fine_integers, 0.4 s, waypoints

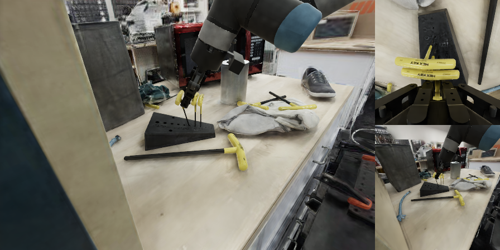R 637 328 109, 40 23 -88, -57 82 -4, 7. Camera 295 643 293, 65 -59 -49, -70 -71 -7
63714,32789,10944,-8012,25408,1452,733

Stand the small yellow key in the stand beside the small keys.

63507,32696,10740,-8031,25521,1488,2233
